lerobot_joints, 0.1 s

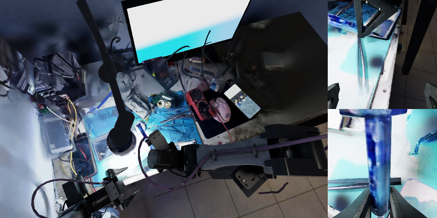R joints 52 104 52 -8 14 49, 280 -20 33, 49 23 -84, 4 -97 -24, 17. L joints -9 111 43 -13 67 81, 256 113 43, -8 -92 -39, -100 9 -1, 89. Camera 183 14 762, 29 -22 -93, -61 -80 0
{"right_j1.pos": 51.7, "right_j2.pos": 104.0, "right_j3.pos": 52.2, "right_j4.pos": -8.2, "right_j5.pos": 13.5, "right_j6.pos": 49.5, "right_grip.pos": 19, "left_j1.pos": -8.8, "left_j2.pos": 111.0, "left_j3.pos": 43.0, "left_j4.pos": -13.5, "left_j5.pos": 67.0, "left_j6.pos": 80.9, "left_grip.pos": 99}

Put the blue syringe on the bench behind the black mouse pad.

{"right_j1.pos": 51.3, "right_j2.pos": 100.2, "right_j3.pos": 49.9, "right_j4.pos": -9.4, "right_j5.pos": 12.6, "right_j6.pos": 49.6, "right_grip.pos": 0, "left_j1.pos": -8.8, "left_j2.pos": 111.0, "left_j3.pos": 43.0, "left_j4.pos": -13.5, "left_j5.pos": 67.0, "left_j6.pos": 80.9, "left_grip.pos": 100}
